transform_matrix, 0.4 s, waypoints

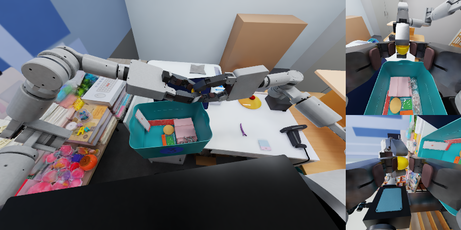R 414 -158 402, 1 100 -10, -1 -10 -100, 43. L 411 -164 408, -2 -92 -39, -100 2 1, 38. Base. Head -9 54. Camera 62 -10 751, 58 -8 -81, -14 -99 0
right matrix: 1.000 -0.007 0.007 0.414 -0.007 -0.096 0.995 -0.158 -0.006 -0.995 -0.096 0.402; gripper: 0.043
left matrix: -0.003 -1.000 -0.020 0.411 -0.386 0.020 -0.922 -0.164 0.923 0.005 -0.386 0.408; gripper: 0.038
base: 0.000 0.000 0.000
head: -0.149 0.948

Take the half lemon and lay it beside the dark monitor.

right matrix: 1.000 -0.006 0.006 0.414 -0.006 -0.099 0.995 -0.155 -0.005 -0.995 -0.099 0.403; gripper: 0.034
left matrix: -0.001 -1.000 -0.021 0.413 -0.387 0.019 -0.922 -0.164 0.922 0.007 -0.386 0.410; gripper: 0.037
